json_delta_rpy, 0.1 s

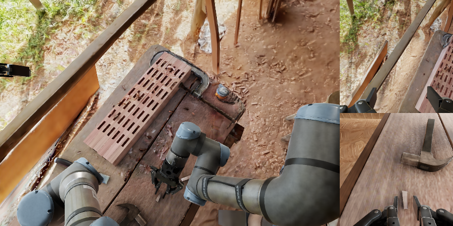R 86 23 29, -65 28 -70, 39 92 0, 31. L 371 467 413, 45 -1 -89, 2 -100 2, 88. Camera 41 0 1004, 37 1 -93, 7 -100 2

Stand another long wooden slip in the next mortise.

{"right": {"position": {"x": -0.3, "y": 1.2, "z": -2.5}}}
